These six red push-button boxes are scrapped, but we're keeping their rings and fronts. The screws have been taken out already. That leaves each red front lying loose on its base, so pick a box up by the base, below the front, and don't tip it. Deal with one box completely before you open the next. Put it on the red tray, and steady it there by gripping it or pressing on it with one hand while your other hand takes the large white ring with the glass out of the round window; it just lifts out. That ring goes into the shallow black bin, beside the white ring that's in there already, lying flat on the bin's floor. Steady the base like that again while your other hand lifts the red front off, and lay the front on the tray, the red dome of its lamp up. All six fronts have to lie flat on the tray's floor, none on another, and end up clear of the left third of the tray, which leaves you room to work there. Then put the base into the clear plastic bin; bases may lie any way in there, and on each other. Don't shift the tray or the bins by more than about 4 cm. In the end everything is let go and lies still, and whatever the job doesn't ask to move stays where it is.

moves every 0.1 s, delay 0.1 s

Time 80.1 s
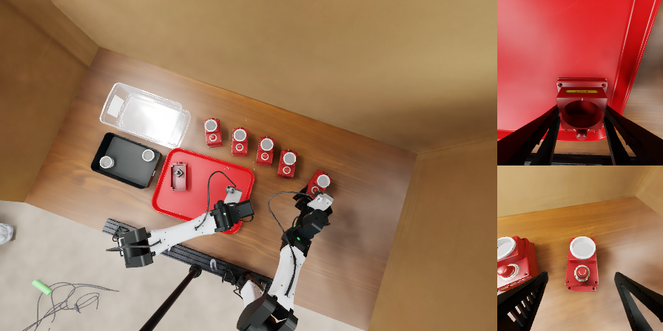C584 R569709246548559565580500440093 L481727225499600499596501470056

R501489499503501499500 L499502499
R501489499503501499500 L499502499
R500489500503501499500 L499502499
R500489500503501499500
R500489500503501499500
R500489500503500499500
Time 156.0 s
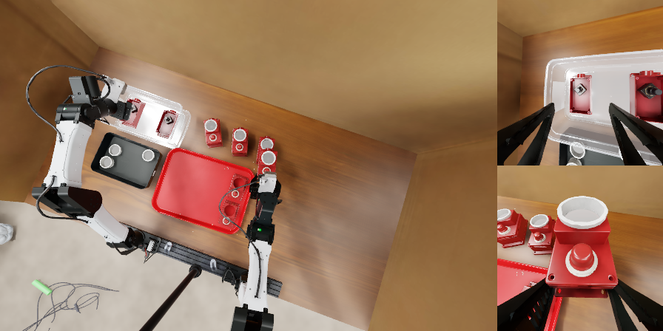C584 R515704264510560579599500487067 L376695332492587549592525470077

R470478498507504500490 L512480476500493499500
R471480497507504500490 L512480475501493499500
R470481497507504500490 L512480474501492499500
R473480498507504500490 L510481476501492499500
R472479499508504501490 L511480476501492499500
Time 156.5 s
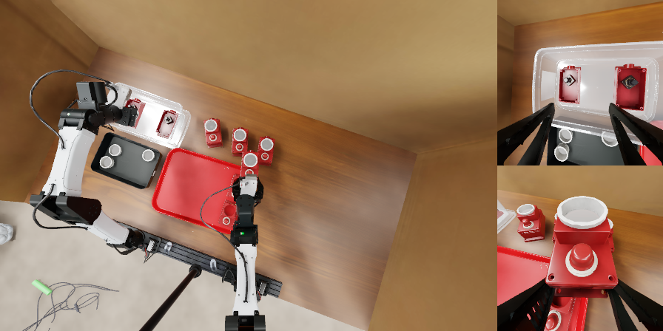C584 R499704261507560580600500491067 L383693324492589544594521474077

R471479498508505501490 L512482474500492498500
R474480498508504501490 L510483476500493499500
R473480501507504501490 L510482476501493499500
R471481503507505501490 L510483475500492499500
R471481505506505501490 L509483476500492499500
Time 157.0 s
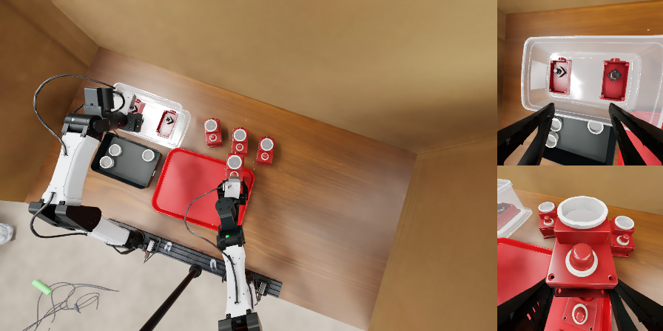C584 R484705259505559580600500494067 L390692316493591540596517478077

R469482505506505501490 L511483476501492499500
R467480507507505502490 L511484475501492499500
R468475508509505502490 L510485475500493499500
R466474508509505503490 L509484476501493499500
R465475507508505503490 L509485476501492499500
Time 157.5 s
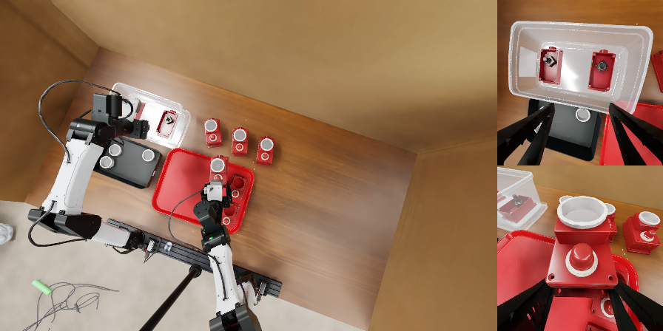C584 R469707256503560580600499498067 L396690309494593536597513482077

R464476507508505503490 L509485476500492499500
R462476507508505503490 L509485476500493499500
R462476507508505503490 L509486477501493499500
R460476506508505503490 L509486476501493499500
R459475506508505504490 L509486475500492499500
